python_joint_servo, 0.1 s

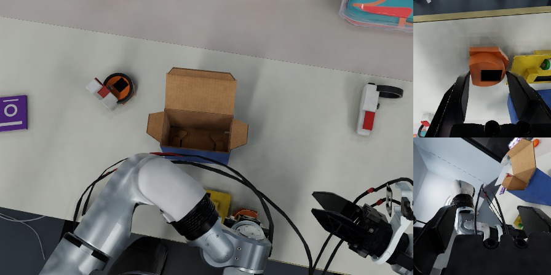R joints -10 -79 -5 6 100 62 75, 230 -165 218, 22 97 5, 47 -6 -88, 74. L joints -100 4 -103 -14 14 36 -71, 184 -77 38, 27 3 -96, -4 100 2, 41. Camera 115 -26 899, 24 7 -97, 28 -96 0
right.servo_j([-0.166, -1.373, -0.082, 0.109, 1.748, 1.084, 1.301])
right.gripper.move(0.074)
left.servo_j([-1.741, 0.067, -1.794, -0.249, 0.244, 0.622, -1.235])
left.gripper.move(0.041)

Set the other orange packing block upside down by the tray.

right.servo_j([-0.168, -1.373, -0.084, 0.109, 1.747, 1.087, 1.300])
left.servo_j([-1.722, 0.041, -1.827, -0.208, 0.270, 0.628, -1.208])
left.gripper.move(0.029)
